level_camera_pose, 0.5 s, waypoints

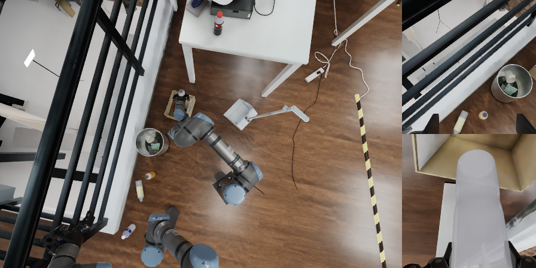R -163 1569 512, 0 64 77, -100 0 0, 59. L -530 862 -288, -28 87 40, 81 0 58, 88. Camera 1837, 0 99 10, 100 0 0
R459892378500564577400500500059 L367715178472587540581500558088

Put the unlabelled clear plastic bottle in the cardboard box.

R459911378500564577400500500019
